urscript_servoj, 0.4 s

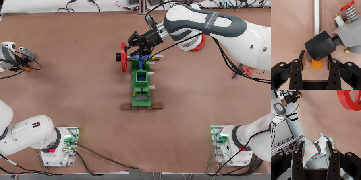R joints 45 10 1 -111 73 134 5, 392 75 353, -17 83 -53, -21 -56 -80, 45. L joints 26 28 6 -126 -4 161 -11, 494 835 23, 9 8 -99, 71 -70 1, 42. Camera -47 30 1042, 33 2 -94, -1 -100 -3
servoj([0.7913, 0.1756, 0.0249, -1.9384, 1.2813, 2.3424, 0.0906]) # right
rq_move(125) # right
servoj([0.4474, 0.4896, 0.1098, -2.2066, -0.0759, 2.8088, -0.1911]) # left
rq_move(133) # left

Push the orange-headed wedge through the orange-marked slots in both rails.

rq_move(126) # right
servoj([0.4490, 0.5040, 0.1051, -2.2011, -0.0822, 2.8186, -0.1873]) # left
rq_move(134) # left
